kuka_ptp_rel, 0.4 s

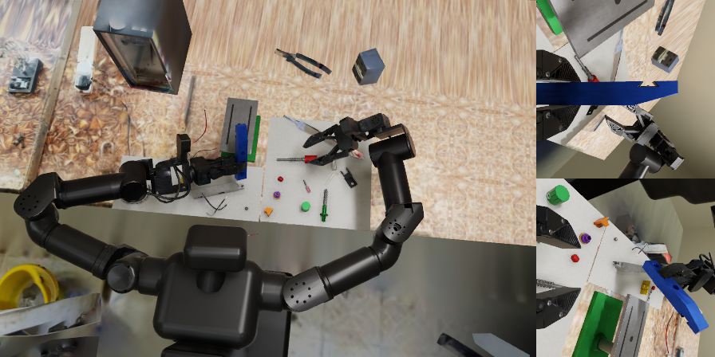R joints -93 -59 94 -70 -59 -14 96, 450 -224 152, -31 78 -54, 92 38 3, 51. L joints 68 108 64 -143 123 3 10, 384 -10 180, 41 -85 -33, -63 -53 57, 26. Camera -20 -146 1445, 28 3 -96, 13 -99 0

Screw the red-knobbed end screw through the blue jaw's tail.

R: PTP_REL {A1 -0.96, A2 -1.94, A3 2.75, A4 -0.95, A5 0.30, A6 3.70, A7 -3.13}
R: GRIP(51.7)
L: GRIP(0.0)
